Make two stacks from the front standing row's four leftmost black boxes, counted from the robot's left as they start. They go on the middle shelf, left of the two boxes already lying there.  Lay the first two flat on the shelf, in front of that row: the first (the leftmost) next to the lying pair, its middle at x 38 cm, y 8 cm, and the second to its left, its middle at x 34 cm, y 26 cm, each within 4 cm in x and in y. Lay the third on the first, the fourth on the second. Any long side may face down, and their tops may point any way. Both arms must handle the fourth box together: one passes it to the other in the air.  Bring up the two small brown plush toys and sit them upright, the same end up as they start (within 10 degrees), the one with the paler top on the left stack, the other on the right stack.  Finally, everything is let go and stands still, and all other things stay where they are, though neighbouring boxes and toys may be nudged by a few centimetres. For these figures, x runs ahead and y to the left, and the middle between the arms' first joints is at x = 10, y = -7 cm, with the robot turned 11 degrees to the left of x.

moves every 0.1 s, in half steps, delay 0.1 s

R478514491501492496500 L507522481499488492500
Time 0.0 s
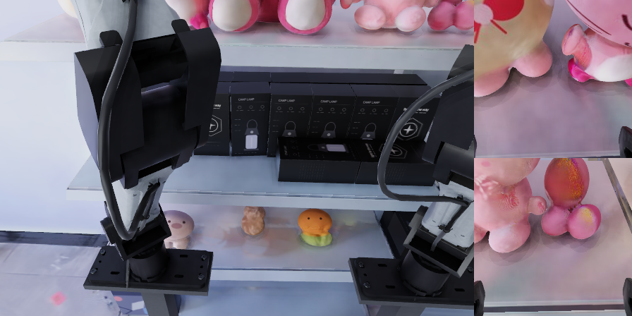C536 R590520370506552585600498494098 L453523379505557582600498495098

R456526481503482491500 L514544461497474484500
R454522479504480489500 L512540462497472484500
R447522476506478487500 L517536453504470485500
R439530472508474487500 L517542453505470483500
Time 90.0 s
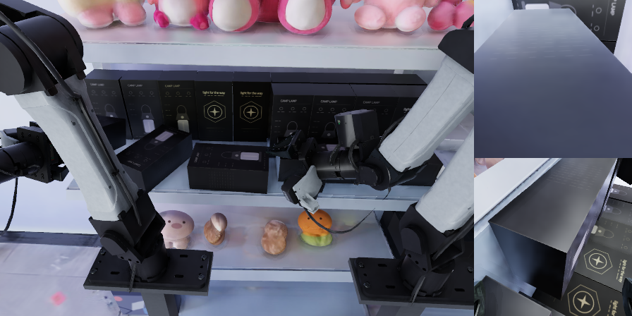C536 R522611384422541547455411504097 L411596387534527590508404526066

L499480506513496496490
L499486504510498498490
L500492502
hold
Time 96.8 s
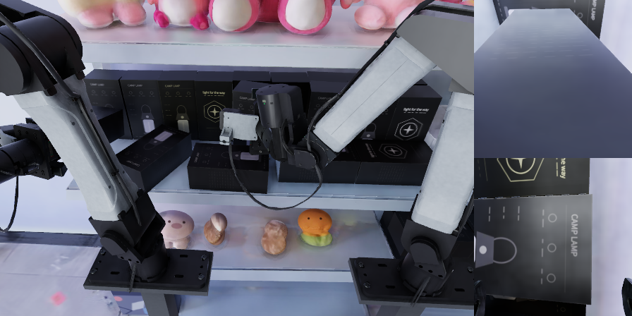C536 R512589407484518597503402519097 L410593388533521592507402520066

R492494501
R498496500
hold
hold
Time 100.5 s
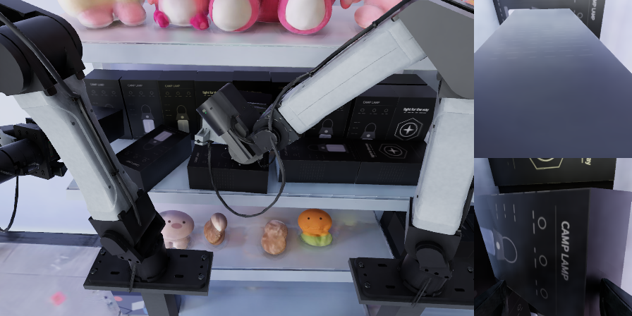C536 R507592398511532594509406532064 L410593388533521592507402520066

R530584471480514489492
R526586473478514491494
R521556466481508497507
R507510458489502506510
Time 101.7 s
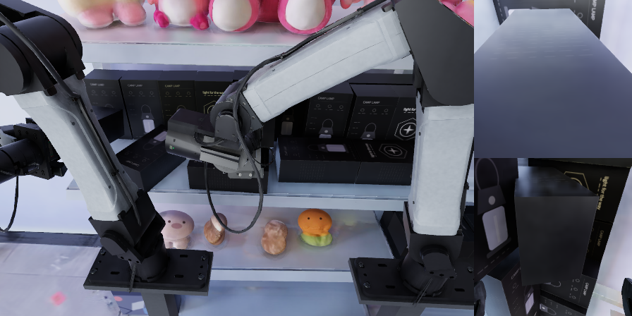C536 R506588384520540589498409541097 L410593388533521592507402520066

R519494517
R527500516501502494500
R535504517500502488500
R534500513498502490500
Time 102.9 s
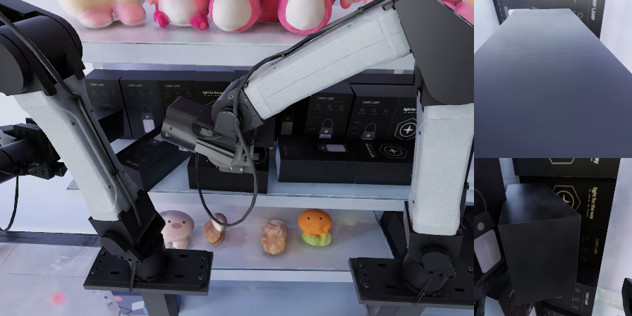C536 R504589387517539590505408539097 L410593388533521592507402520066

R525494506499502494500
R525494506
R521494503
R512494500
R506498499
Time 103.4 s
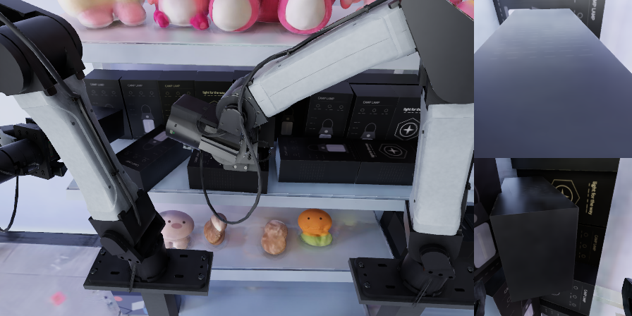C536 R506588388518539590504408539097 L410593388533521592507402520066

R506502499
R504502499
hold
hold
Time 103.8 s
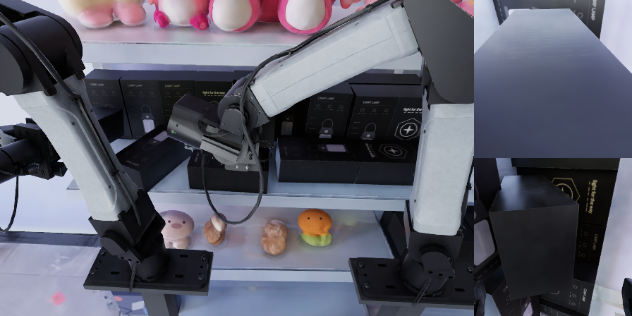C536 R506588388519539590504408539097 L410593388533521592507402520066

hold
R503506506
R506512509502500498500
R506516511
R504514510
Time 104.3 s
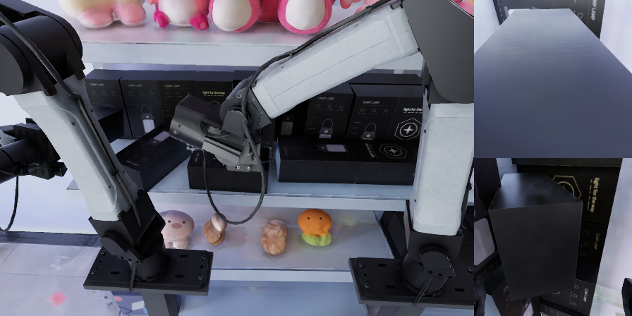C536 R508590389519539590503408539097 L410593388533521592507402520066

R504514510504500497500
R504516510
R504516510504500499500
R503512508
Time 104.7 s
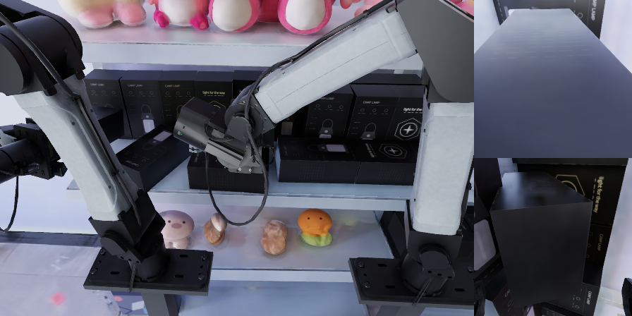C536 R508592390519538591504407538097 L410593388533521592507402520066

R503508504
R500504502
hold
hold
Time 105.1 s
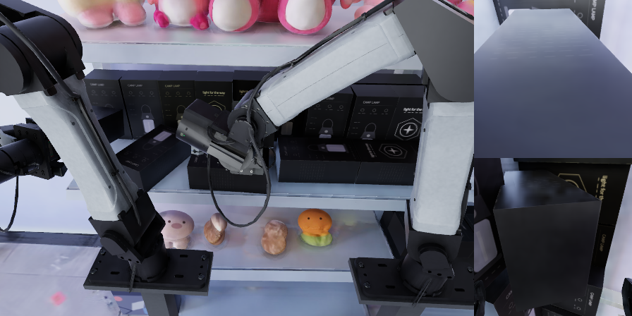C536 R508592391519537591503407537097 L410593388533521592507402520066

hold
hold
R498512512496498499500
R494522527493496497500
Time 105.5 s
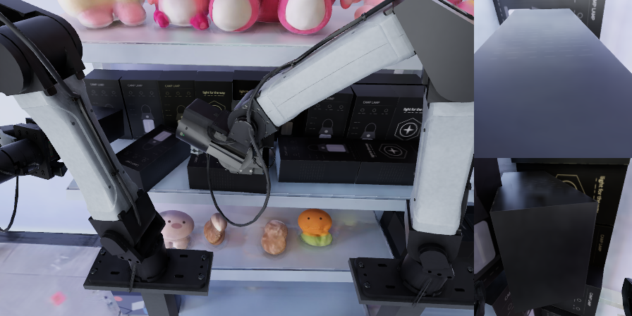C536 R508592391519536591504407536097 L410593388533521592507402520066

R498528537491494493500
R500536538490492491500
R500542538488492490500
R499544541488492488500
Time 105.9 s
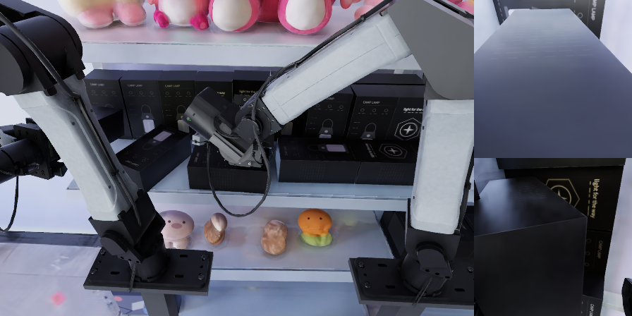C536 R509593399518536592508407535097 L410593388533521592507402520066

R499544543490494489500
R503542546493496493500
R505532530495498493460
R506522511494500491460
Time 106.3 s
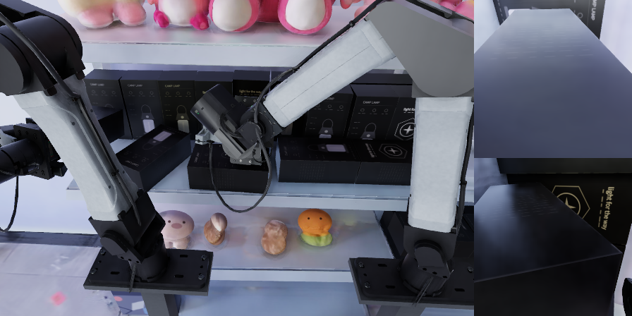C536 R509598405516538591505408538078 L410593388533521592507402520066

R505510505497502492472
R505504505499504496477
R505492505502504498477
R507482507504506499477
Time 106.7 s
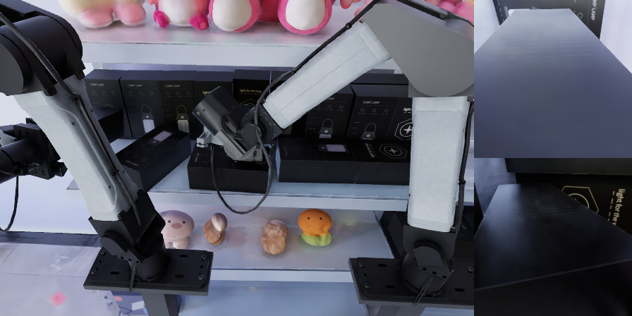C536 R509598405516539591504408539073 L410593388533521592507402520066

R508442497520510497490
R508404487536514496490
R510394476546514497490
R509386470553516500490
R510398462546514499490
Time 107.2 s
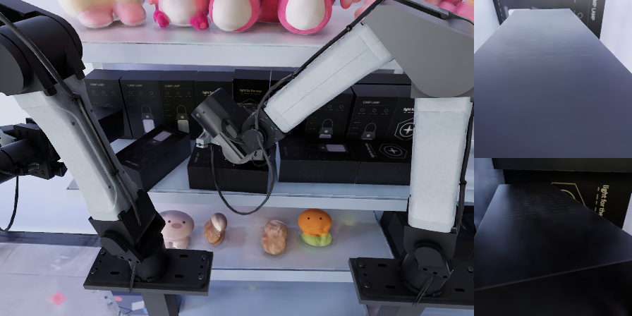C536 R509593403517527595504404527073 L410593388533521592507402520066

R513416455538514496490
R511434458529512493490
R508440462524510496490
R505452467519508495490
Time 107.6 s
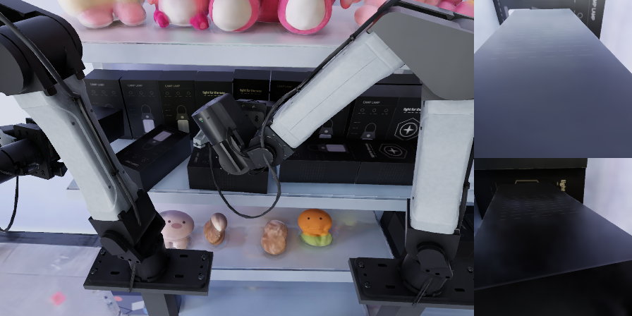C536 R509587398519513597503401513073 L410593388533521592507402520066

R503462469517506495490
R502468477511506494490
R501476480507506491490
R499478480507504495490
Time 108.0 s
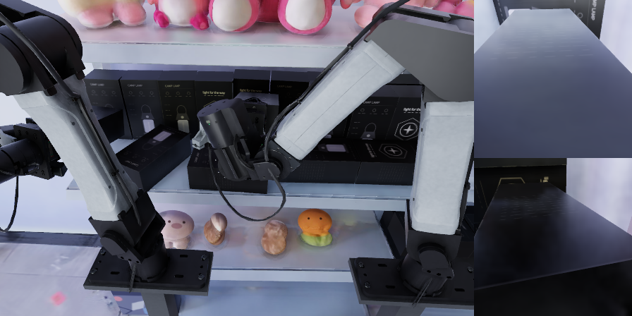C536 R509585395521507598500400507073 L410593388533521592507402520066

R495476481510504500490
R495480485508502497490
R498498488503502491490
R496512488500500488490
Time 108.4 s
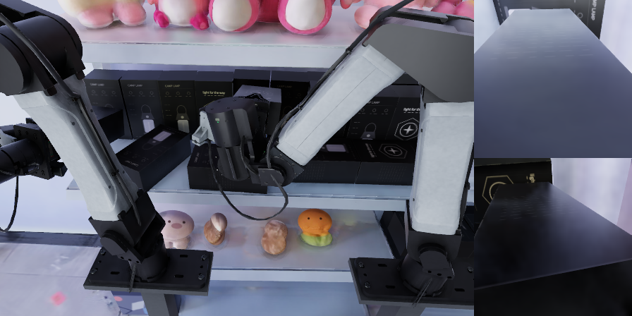C536 R510582394522503598504400502073 L410593388533521592507402520066

R490516491501498492490
R487510492501496494490
R485504492499496494490
R485500492
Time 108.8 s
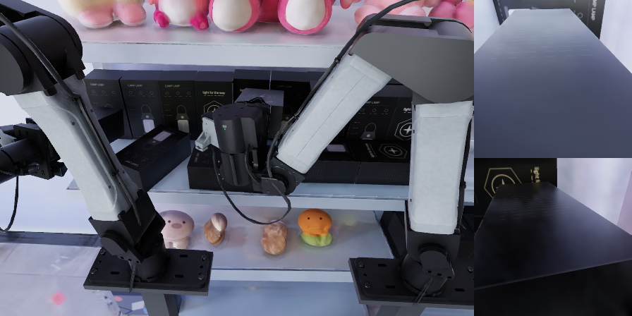C536 R511584393522502597500400502073 L410593388533521592507402520066

R483496493
R483494493503496504490
R483494493503496506490
R485496494
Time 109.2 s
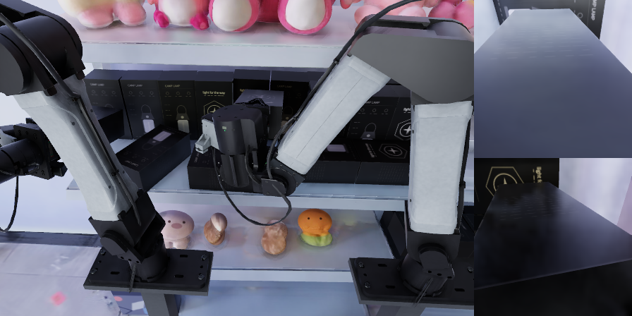C536 R510584393522501598500400501073 L410593388533521592507402520066

R489500498
R494496501
R494496501
R494494501
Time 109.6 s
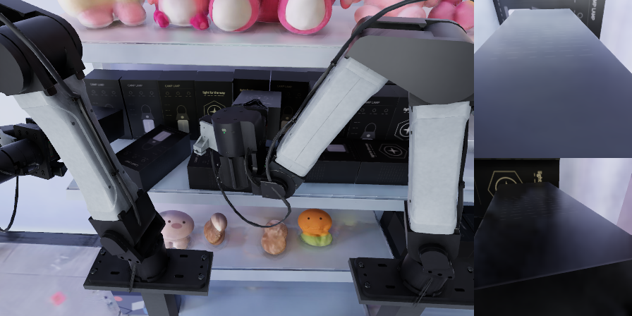C536 R509584392521501598499400502073 L410593388533521592507402520066

R494494501
R496494503
R496494503
R496496503
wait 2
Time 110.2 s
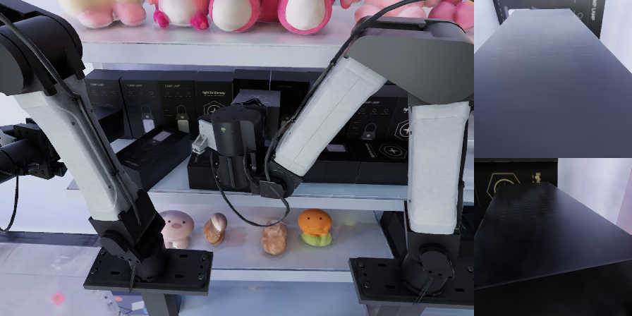C536 R509584392521501598500400501073 L410593388533521592507402520066

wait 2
R506502489496492499490 L530498507495504497490
R513504478493484497490 L559496513489510492490
R518496471495480505490 L576492516486512490490
R532474462496478513490 L584482519487516494490
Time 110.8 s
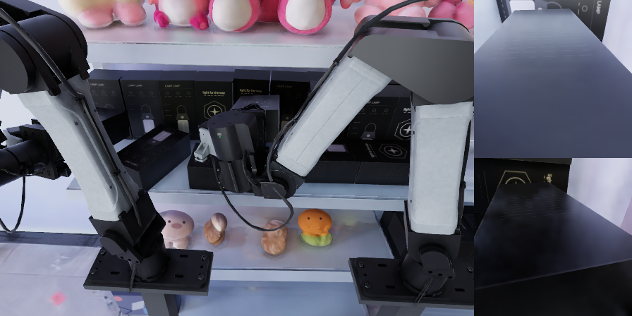C536 R509586390516504599493400505073 L416593389537523590503403523066

R546468456493478509490 L584476519489514498490
R543474465495482509490 L567482513491510497490
R543474465494482513490 L570484509491510495490
R549484464491482508490 L574488508491512495490
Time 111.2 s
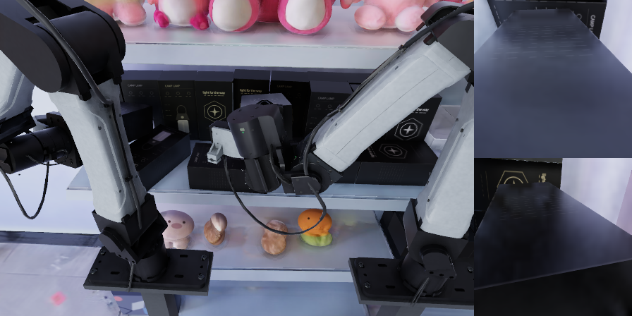C536 R515581385506508600493401508073 L427590392543525587505403525065

R547490466491484508490 L570490507491512497490
R545486466492484513490 L574490506492512499490
R547490464492484511490 L580492503492514499490
R545496466493486509490 L575494500491512497490
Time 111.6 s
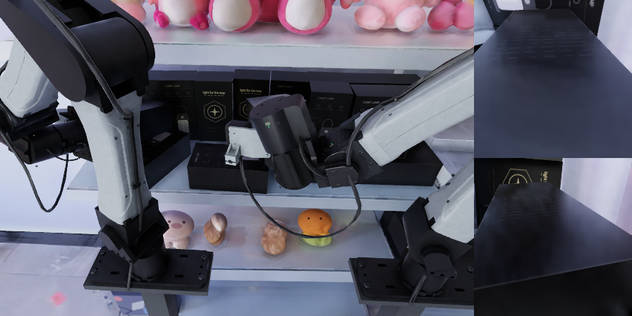C536 R521578379496514599490401513073 L440588393550527582507404527065

R547492468494486511490 L577498498491512497490
R551494465491484508490 L579502497490512500490
R546500470493486507490 L566502497490510500490
R542494473494488513490 L566504493490510500490
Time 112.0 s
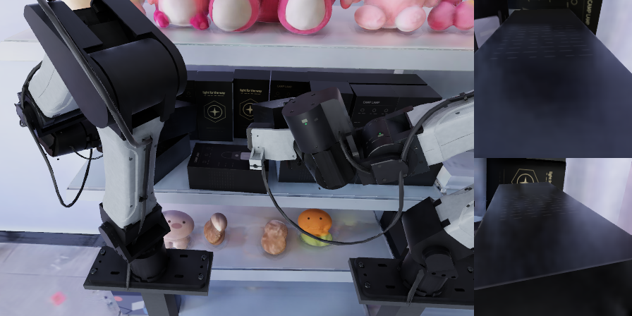C536 R528575374486518597491402516073 L453587393557528577510404527065

R542498471491486510490 L570506493490512502490
R542500473493486507490 L571508490492512501490
R547500476493488509490 L573508488494514501490
R553508477493490505490 L573510486494514501490
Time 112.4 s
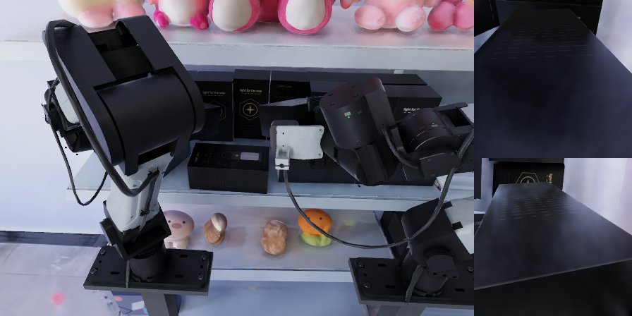C536 R534572370477521595492402520073 L465587392564528571513404527065

R551512479494492503490 L569510487492512501490
R558510482497496507490 L566508485494512503490
R570512484499498506490 L566510483496512503490
R559512490499502506490 L549510488498508502490
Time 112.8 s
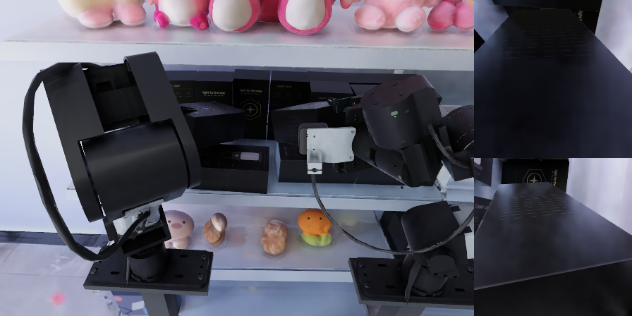C536 R545573366472524593490403522073 L478587388573528562516404524065

R534510496501502508490 L550516486500510502490
R512514500 L554520485505514505490
R506516501 L542518487503510506490
R504518501 L514524500497498507490
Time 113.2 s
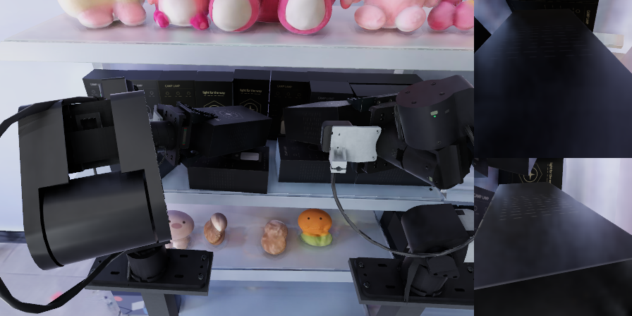C536 R549571366471521593496402521073 L489589383581525553517403520065

R504518501499504496490 L490528514497490509490
R504518501499504496490 L486532516499488508490
R504516501 L488534516501490508490
R504510501 L488534514502490510490
